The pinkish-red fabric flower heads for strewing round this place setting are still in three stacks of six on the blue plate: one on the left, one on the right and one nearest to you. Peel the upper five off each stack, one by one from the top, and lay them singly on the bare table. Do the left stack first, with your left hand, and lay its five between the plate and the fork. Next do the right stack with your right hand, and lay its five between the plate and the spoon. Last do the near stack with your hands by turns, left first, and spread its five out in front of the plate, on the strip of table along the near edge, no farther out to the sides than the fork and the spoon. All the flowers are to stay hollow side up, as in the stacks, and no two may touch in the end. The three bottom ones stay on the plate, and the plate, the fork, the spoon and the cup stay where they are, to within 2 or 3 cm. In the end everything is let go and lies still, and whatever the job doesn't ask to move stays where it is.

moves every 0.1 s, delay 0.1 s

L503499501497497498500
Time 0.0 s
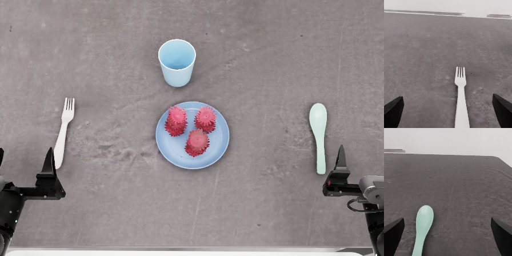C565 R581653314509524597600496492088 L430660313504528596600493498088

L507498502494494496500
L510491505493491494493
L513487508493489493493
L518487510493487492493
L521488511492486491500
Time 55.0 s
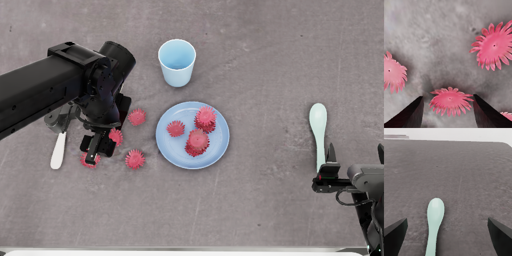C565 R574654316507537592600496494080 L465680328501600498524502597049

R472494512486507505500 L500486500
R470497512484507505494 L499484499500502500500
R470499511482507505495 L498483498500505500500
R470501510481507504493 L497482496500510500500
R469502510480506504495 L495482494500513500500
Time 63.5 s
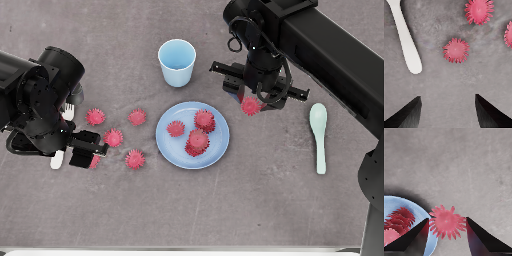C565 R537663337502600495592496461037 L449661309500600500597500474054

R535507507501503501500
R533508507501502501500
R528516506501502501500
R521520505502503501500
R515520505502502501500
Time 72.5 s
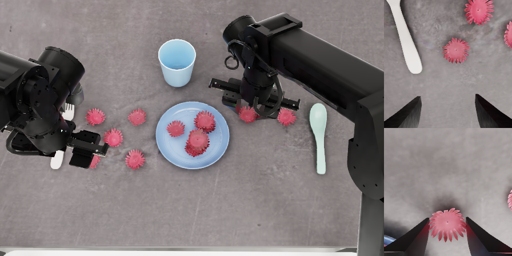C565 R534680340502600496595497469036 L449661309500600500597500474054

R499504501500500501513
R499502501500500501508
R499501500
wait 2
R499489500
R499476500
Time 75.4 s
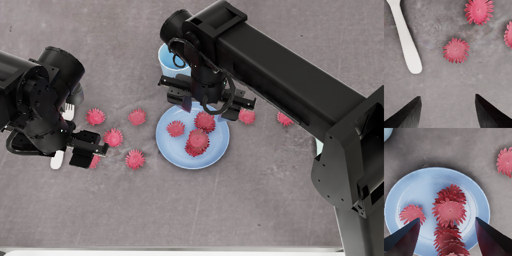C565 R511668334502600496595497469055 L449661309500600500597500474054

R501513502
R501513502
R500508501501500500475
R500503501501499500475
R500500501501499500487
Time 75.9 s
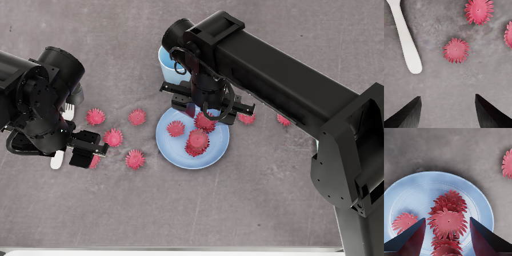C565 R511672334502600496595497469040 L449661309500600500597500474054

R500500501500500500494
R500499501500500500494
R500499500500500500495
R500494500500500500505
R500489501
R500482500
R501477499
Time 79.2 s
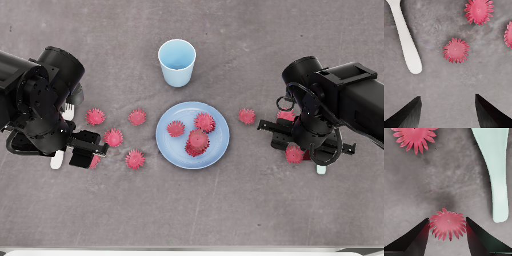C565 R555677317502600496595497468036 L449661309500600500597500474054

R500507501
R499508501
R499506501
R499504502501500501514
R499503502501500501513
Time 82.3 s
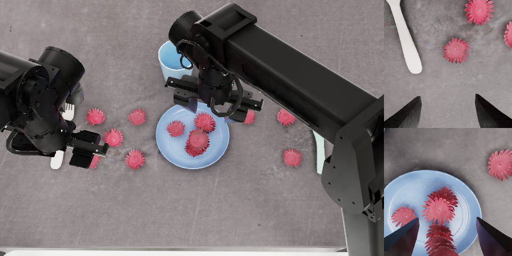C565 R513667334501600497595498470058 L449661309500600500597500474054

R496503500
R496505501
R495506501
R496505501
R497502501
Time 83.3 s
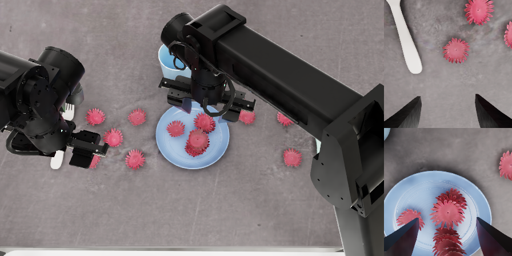C565 R511669334502600496595497469058 L449661309500600500597500474054

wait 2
R500506500
R499511499
R499514499
R499514500
R500509501501500501473
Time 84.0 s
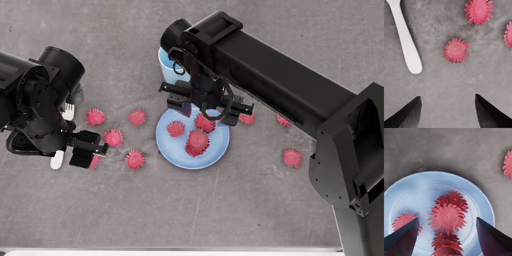C565 R511674334502600496595497469058 L449661309500600500597500474054

R500504501501500501473
R500500501500500501485
R500499501500500500491
R500499501500500500492
R500500501500500500492
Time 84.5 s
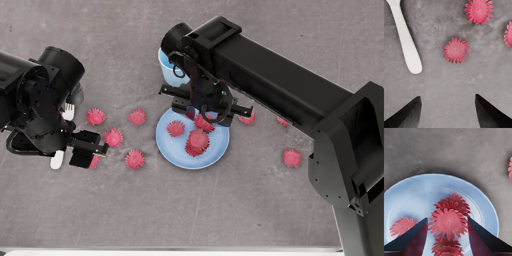C565 R511675334502600496595497469039 L449661309500600500597500474054

R500495500
R500489500
R501482500
R501477499
R502485498
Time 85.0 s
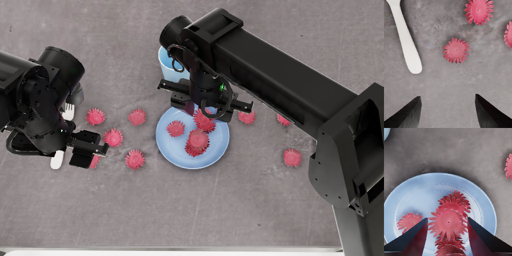C565 R510669335501600497595498469039 L449661309500600500597500474054

R502494497
R501499498
hold
hold
hold
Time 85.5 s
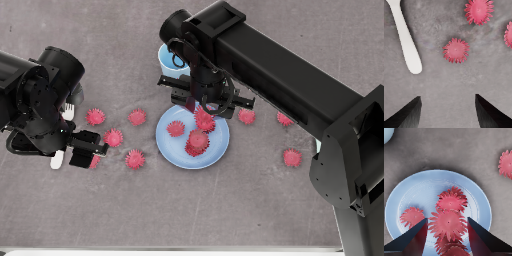C565 R510668334502600496595497469039 L449661309500600500597500474054

hold
R507499503500501500490
R513500505501502500490
R524502498501508500490
R530503490501512500490
R520501493501509501490
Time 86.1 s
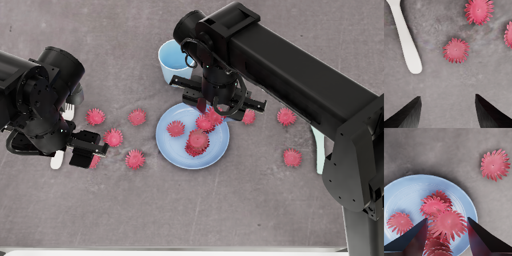C565 R517668333502600495593496463039 L449661309500600500597500474054

R517502488501510501490
R520505480501513501490
R517503482501512500490
R516506484501514501490
R517509482501516501490
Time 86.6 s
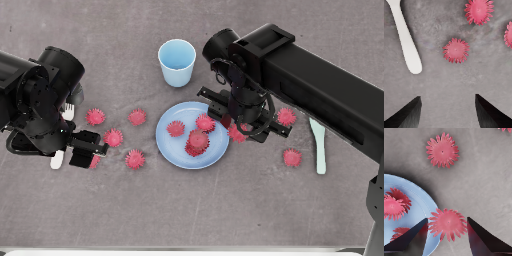C565 R527670324501600496584497446039 L449661309500600500597500474054

R514507487501513500490
R508509493502511500490
R507513494502511500490
R508513493501511500490
R506511497501509500490
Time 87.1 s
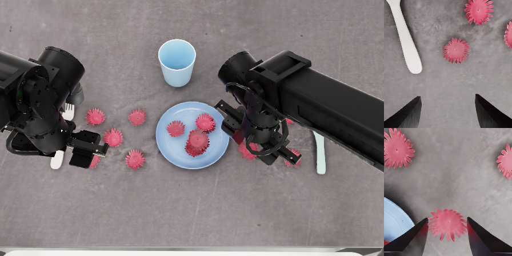C565 R533675317501600495572496431039 L449661309500600500597500474054

R503509500501506500490
R501509501501505500490
R501509500501504500490
R501509500
R501509501
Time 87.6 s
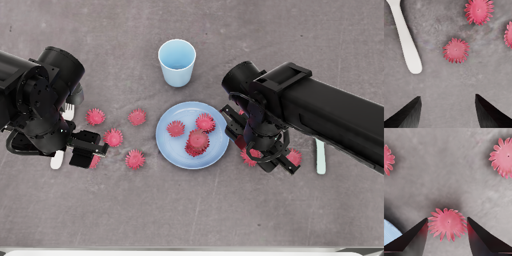C565 R533679317500600496567497426039 L449661309500600500597500474054

R501507501
R501505501500501500514
R501504501500501500512
R502503500500500499507
R501502499
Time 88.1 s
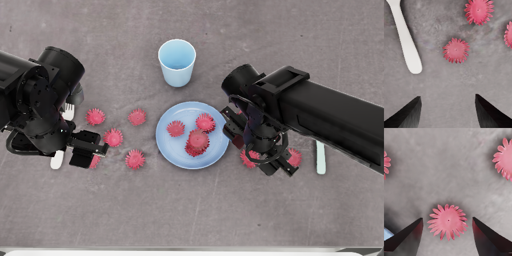C565 R533680317500600496567497426050 L449661309500600500597500474054

hold
hold
R502501500
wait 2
R501491501
R500482501
R490472507500493500500
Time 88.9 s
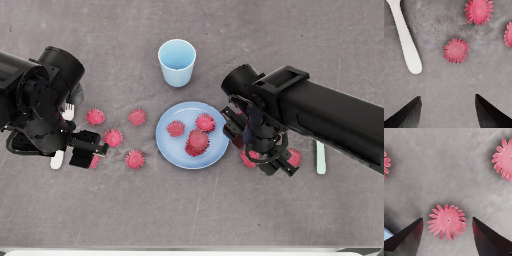C565 R533678317500600497567497426050 L449661309500600500597500474054

R481468513500487500500
R474479517499483500500
R473491517498482499500
R478498514498485499500
R480499512499485499506
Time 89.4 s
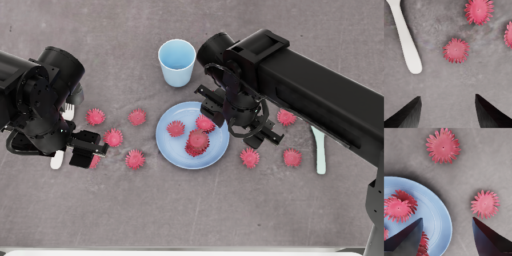C565 R521670327500600497582498443050 L449661309500600500597500474054

R482499512499485500506
R483500511499486500500
R490500506499491500500
R491501504499491500500
R491501504499491500500
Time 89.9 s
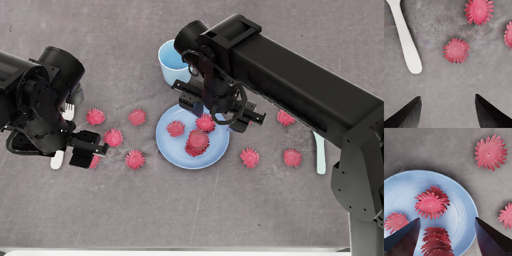C565 R515670331501600497590498457055 L449661309500600500597500474054

R491502504499492500500
R493502504499493500500
R494502503500494500500
R495503502500496500500
R495505503
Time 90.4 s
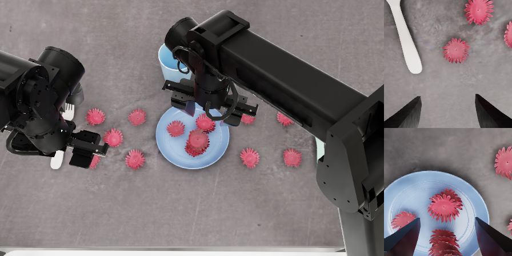C565 R512671334502600497594498467055 L449661309500600500597500474054

R496505503500498500500
R497503502
R498500501
R498500501
R499500501
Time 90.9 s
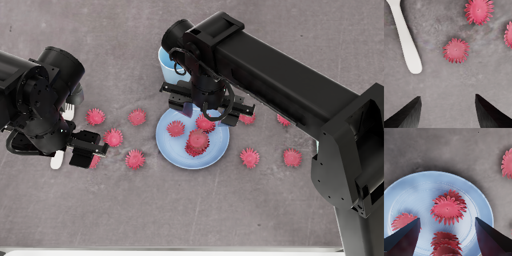C565 R511672334502600497595497469055 L449661309500600500597500474054

R498500501
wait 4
R501505502
R502510504
R503514503
R503515502
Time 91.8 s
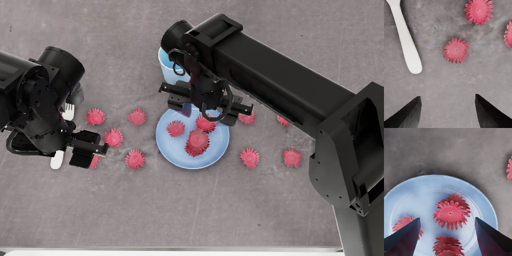C565 R511675335502600497595497469055 L449661309500600500597500474054

R501509501500500500475
R501503501500500500475
R501501500500500500487
R502501500499501500492
R502501500499501500493
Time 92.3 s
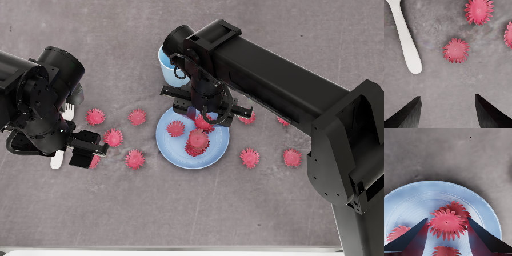C565 R511677335502600497595497469038 L449661309500600500597500474054

R502500499499501500493
R500495499
R500489499
R500481499
R500476499
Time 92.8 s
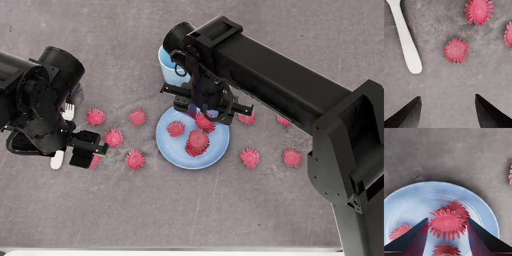C565 R511674336502600497595497469038 L449661309500600500597500474054

R500483498
R501492497
R501498498
R500498499
R500498498
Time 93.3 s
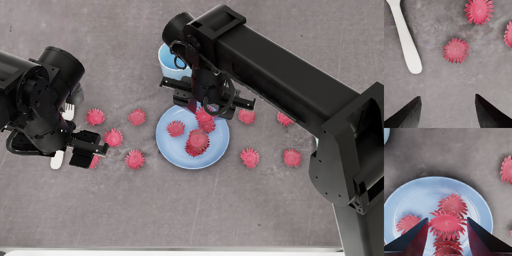C565 R511671336502600497595497469038 L449661309500600500597500474054

R500498499
R500498499
hold
hold
hold
R509500498
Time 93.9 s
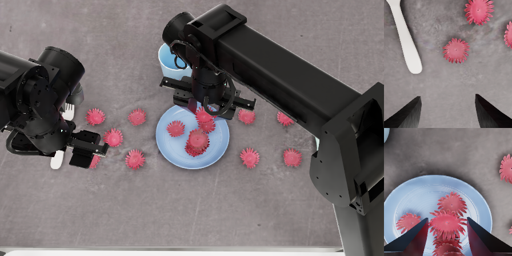C565 R511670335502600496595497469038 L449661309500600500597500474054

R519500497
R529500497
R534501496
R531501496
R530501497
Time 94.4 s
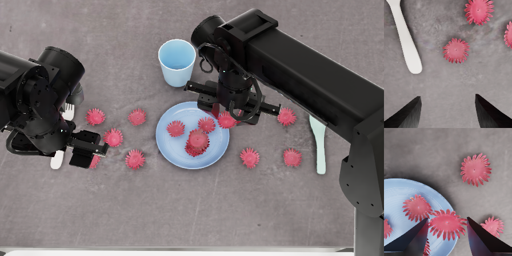C565 R525670332502600495594496467038 L449661309500600500597500474054

R532502496
R531502496
R527506497
R523510498
R520511498
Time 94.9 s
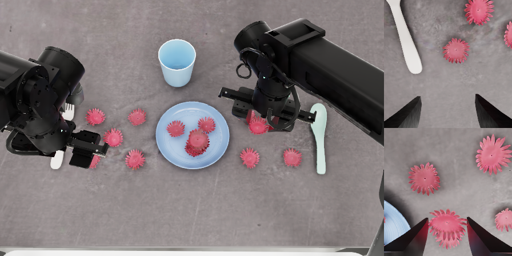C565 R539671330502600495594497467038 L449661309500600500597500474054

R511506500
R505507501
R503510501
R503512501
R502510502
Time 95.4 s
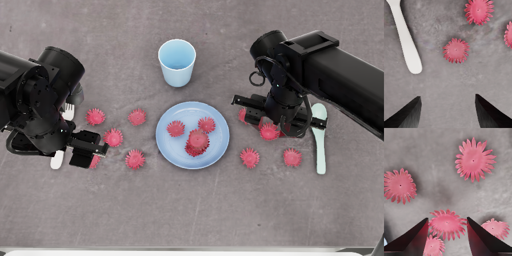C565 R544676329502600495595497468038 L449661309500600500597500474054

R502508502
R501508501
R500508501
R499509501
R499507501
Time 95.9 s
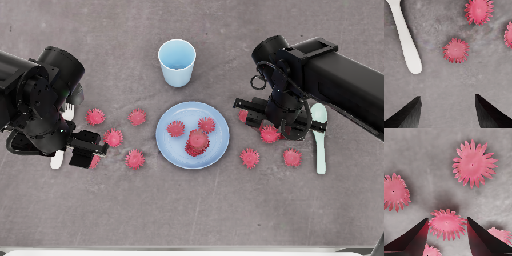C565 R545679329501600496595497468038 L449661309500600500597500474054

R499505501501499500514
R499504501501499500511
R500503500500499500506
hold
hold
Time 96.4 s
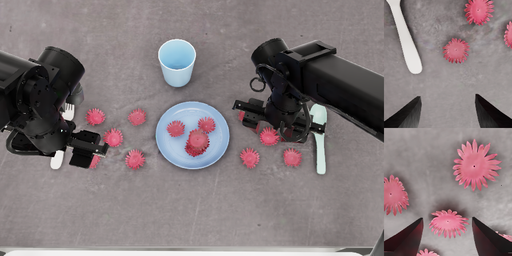C565 R545680329501600496595498468049 L449661309500600500597500474054

hold
hold
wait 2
R499491501 L511499502
R499482501 L523498504
R504475495500497500500 L533498506
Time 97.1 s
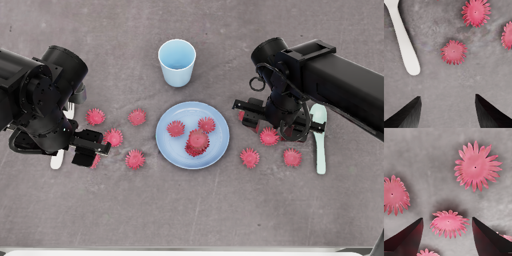C565 R544679329501600496595498469049 L451661310500600501596500474054

R508472490500494500500 L536499507
R511471488500493500500 L536499507
R508480492500495500500 L524499504
R511486488500493500500 L524499503
R516488482499490500500 L530498505
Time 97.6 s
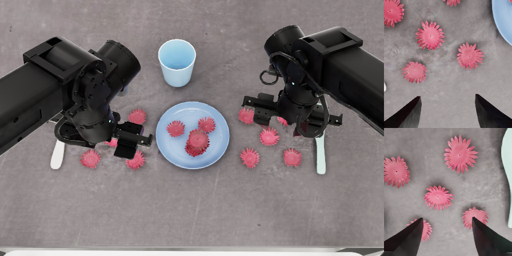C565 R548668325501600497597498478049 L468660313500600500596500474054

R520485479500488500500 L536499507
R513490485500491500500 L523500504
R511493486500490500500 L522500503
R513495485500488500500 L529499505
R516493484500486500500 L536499506
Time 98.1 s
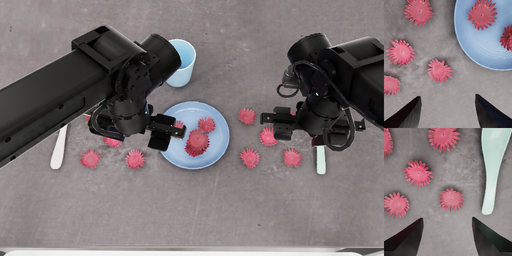C565 R556664318502600498600498494049 L483659317501600501596500473054

R511495488500490500500 L524500503
R510496489500489500506 L522500503
R510496489500488500506 L525500505
R510495490500488500500 L527501505
R506497493500491500500 L517502501
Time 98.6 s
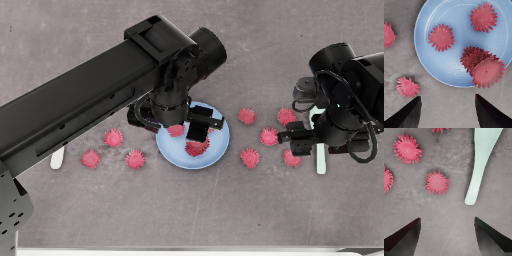C565 R561662313502600498599498512054 L498659320501600501596499473054

R504498494500492500500 L513503501
R504498495500493500500 L512503503
R504497496500493500500 L512504502
R503498497500494500500 L509504501
R503498497500495500500 L507503500
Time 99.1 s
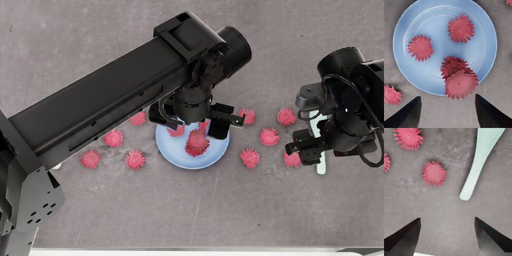C565 R562661311502600498597498522054 L504659321501600501596499474054

R502498498 L505503500
R501498498 L504505500
R501498499 L504507500
L505508501
L504507501
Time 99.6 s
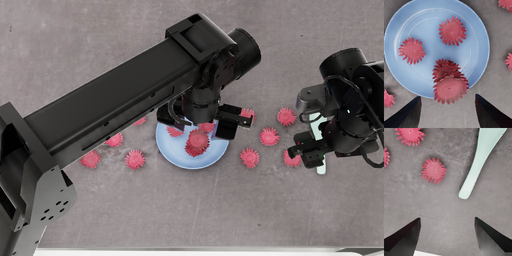C565 R563661310502600497597498526054 L507661321500600500596500474054

L502505500
L501503500
L501502500
L500502501
L500503501
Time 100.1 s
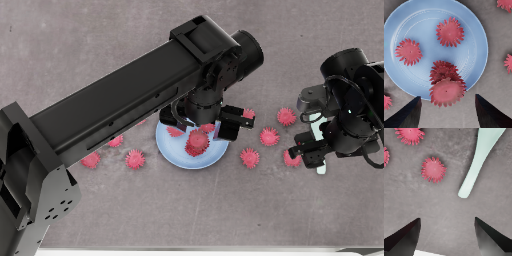C565 R563661310502600498597498526054 L507661321500600500596500474054

L500502500
hold
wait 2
L498506499501500501506
L497511497501500501506
L498513497
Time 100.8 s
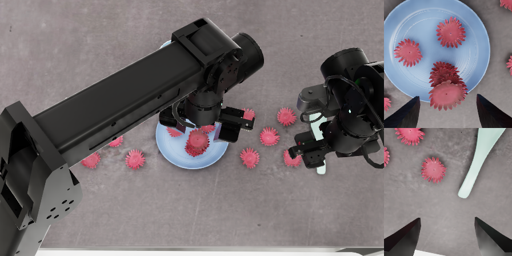C565 R563661310502600498597498526054 L507663321499600500597501474058

L500510499
L500505501501500499472
L500501501501500499472
L500499500500500499485
hold
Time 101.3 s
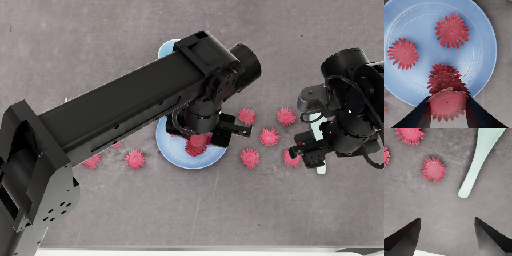C565 R563661310502600498597498526054 L507667320499600500597501474033

L499498500
L499498500
hold
L500494499
L500489499
L500481500
L500476499
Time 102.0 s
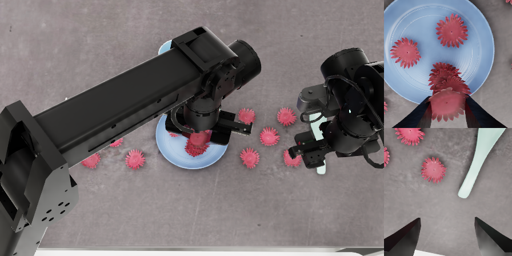C565 R563661310502600498597498526054 L507664321500600501597501474033

L499485499
L498496498
hold
hold
hold
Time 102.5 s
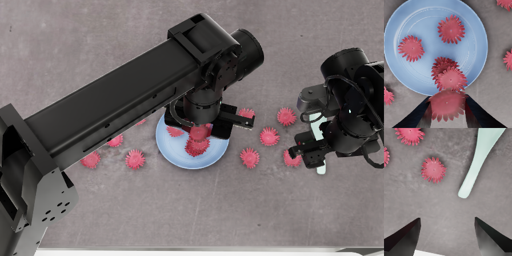C565 R563661310502600498597498526054 L506659320500600501597501474033

L491502492500500501495
L481503485500500500495
L475502481501500500495
L475501481502500498505
L473503481
L483502489
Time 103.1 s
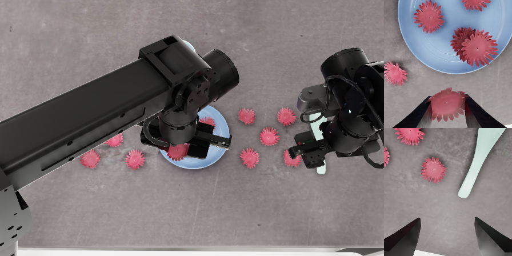C565 R563661310502600498597498526054 L495661311498600499597502474032

L483502488
L477503483
L471502479
L482501488
L482503488
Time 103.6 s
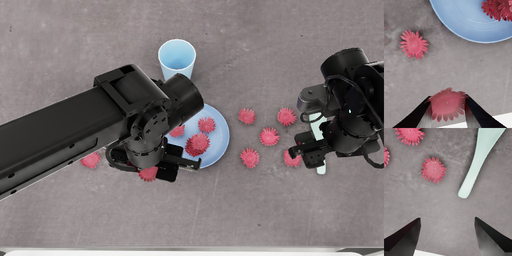C565 R563661310502600498597498526054 L483662302499600500597501475032

L477507483
L471507479
L483504488
L486512491
L486521490
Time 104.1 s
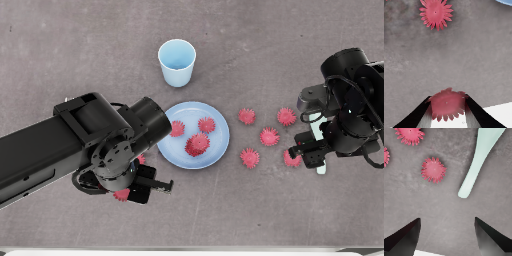C565 R563661310502600498597498526054 L473666294499600500597501475032

L485522489
L494512496
L498511500
L499513501
L499514500
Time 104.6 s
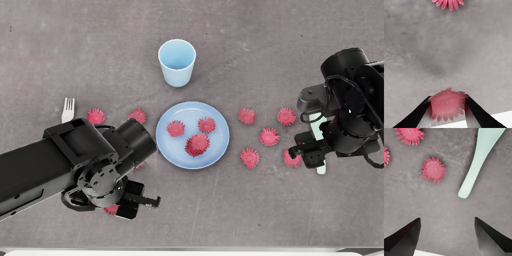C565 R563661310502600498597498526054 L469673291499600500597501475032

L500511501
L500509500
L500508501
L500508501
L500508501
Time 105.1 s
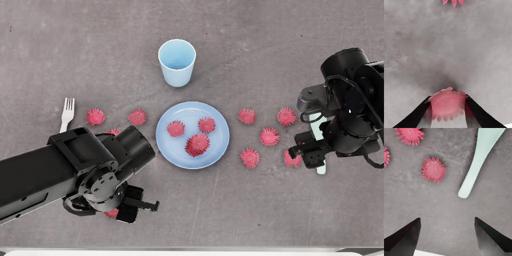C565 R563661310502600498597498526054 L468678290500600500597501475032

L500507501
L500505501500500500514
L501503501500500500512
L500502500501500500506
hold
